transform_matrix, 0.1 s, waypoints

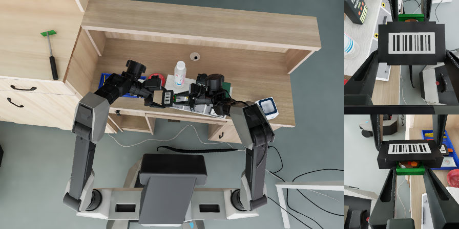R 397 -39 244, 6 97 -23, 100 -6 0, 30. L 400 16 244, -5 -83 -56, -100 7 0, 76. Camera 54 -10 1018, 33 -1 -94, 0 -100 1
right matrix: 0.010 0.998 0.060 0.397 0.232 -0.061 0.971 -0.039 0.973 0.005 -0.232 0.244; gripper: 0.030
left matrix: -0.038 -0.998 -0.054 0.400 -0.558 0.066 -0.827 0.016 0.829 -0.001 -0.559 0.244; gripper: 0.076

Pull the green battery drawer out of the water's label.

right matrix: 0.015 0.998 0.060 0.397 0.242 -0.062 0.968 -0.049 0.970 0.000 -0.242 0.246; gripper: 0.000
left matrix: -0.034 -0.998 -0.060 0.399 -0.555 0.069 -0.829 0.015 0.831 0.005 -0.556 0.244; gripper: 0.035
